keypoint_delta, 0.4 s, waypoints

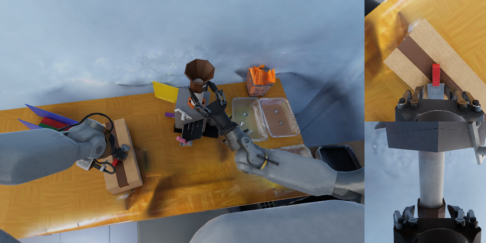R 56 701 487, -54 -30 79, -82 -1 -57, 70. L -229 873 296, 8 98 18, -90 0 43, 45. Camera 990, 0 90 44, 100 0 0

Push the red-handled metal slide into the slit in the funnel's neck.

R500499500505502503497500498 L498500500516500492484500508
